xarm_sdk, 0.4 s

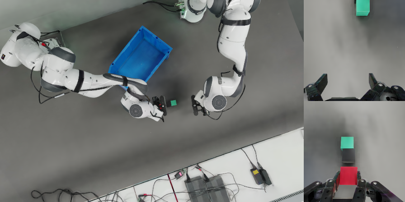R 553 90 64, 5 41 -91, 99 -13 -1, 35. L 622 344 103, -1 1 -100, -99 15 1, 85. Camera 563 22 1403, -5 2 -100, 32 95 0
right.set_servo_cartesian([553.5, 89.6, 63.7, -179.6, -24.4, 82.3])
right.set_gripper_position(345)
left.set_servo_cartesian([621.6, 344.2, 103.4, 179.3, 0.5, -98.6])
left.set_gripper_position(843)

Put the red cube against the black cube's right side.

right.set_servo_cartesian([553.0, 97.3, 40.3, -179.7, -24.8, 84.9])
right.set_gripper_position(3)
left.set_gripper_position(848)
